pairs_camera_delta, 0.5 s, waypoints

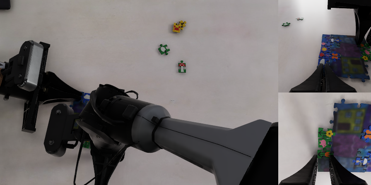R -51 95 826, -4 31 95, 16 -94 31, 18. L -120 6 855, 87 24 43, -9 94 -33, 1. Camera 831, 6 -31 -95

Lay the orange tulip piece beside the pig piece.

R: position x=-1 y=-2 z=-1 rotation rx=+0.3 ry=-0.4 rz=+0.3 grip=-4 | L: position x=+0 y=+0 z=+0 rotation rx=+0.0 ry=+0.0 rz=+0.1 grip=-1
